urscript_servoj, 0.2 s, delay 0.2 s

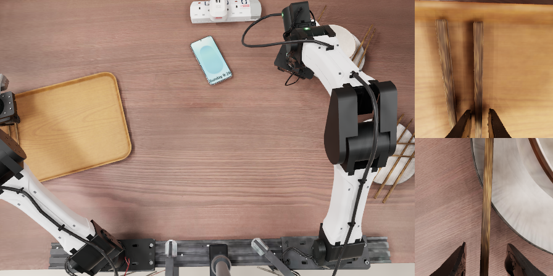R joints 8 127 96 -43 11 32, 486 -215 33, 28 -16 -95, -46 -89 1, 27. L joints 39 135 109 -65 3 26, 345 541 16, 0 -5 -100, 27 -96 5, 14. Camera 16 18 889, 30 1 -95, -1 -100 -1
servoj([0.1367, 2.2165, 1.6676, -0.7479, 0.1887, 0.5669]) # right
rq_move(183) # right
servoj([0.6861, 2.3543, 1.8988, -1.1327, 0.0471, 0.4464]) # left
rq_move(217) # left

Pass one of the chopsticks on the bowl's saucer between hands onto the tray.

servoj([0.1367, 2.2165, 1.6670, -0.7471, 0.1900, 0.5670]) # right
rq_move(255) # right
rq_move(218) # left
